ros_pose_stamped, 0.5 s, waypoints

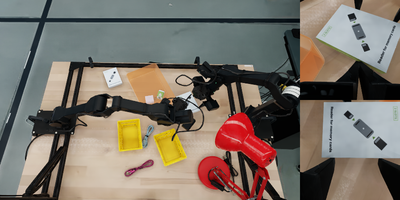R 123 -227 68, -14 35 -93, 93 38 0, 61. L 64 -139 60, 53 -43 -73, -64 -77 0, 0. Camera -336 7 1023, 43 1 -90, 2 -100 0
right_pose: {position: {x: 0.1234, y: -0.2275, z: 0.0678}, orientation: {x: -0.547, y: -0.815, z: -0.108, w: 0.157}}
right_gripper: {position: 0.0614}
left_pose: {position: {x: 0.0645, y: -0.1386, z: 0.0604}, orientation: {x: 0.876, y: -0.315, z: 0.345, w: 0.121}}
left_gripper: {position: 0.0000}

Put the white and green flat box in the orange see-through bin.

right_pose: {position: {x: 0.1523, y: -0.1768, z: 0.1178}, orientation: {x: -0.542, y: -0.816, z: -0.113, w: 0.166}}
right_gripper: {position: 0.0618}
left_pose: {position: {x: 0.0934, y: -0.0879, z: 0.1104}, orientation: {x: 0.815, y: -0.456, z: 0.314, w: 0.173}}
